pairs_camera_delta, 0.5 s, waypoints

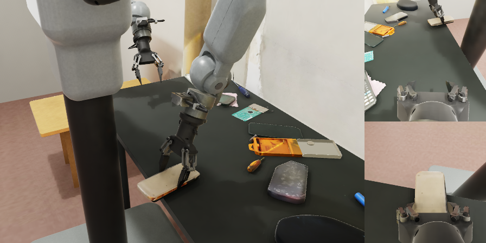R -34 158 977, -33 92 21, -64 -38 67, 77. L -118 -150 1362, 22 94 -26, -95 15 -26, 76. Camera 637, 0 -87 -49

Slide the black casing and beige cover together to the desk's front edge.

R: position x=-3 y=+8 z=+4 rotation rx=+0.1 ry=-0.3 rz=+0.2 grip=-12 | L: position x=+0 y=+0 z=+0 rotation rx=+0.0 ry=+0.1 rz=+0.0 grip=+1
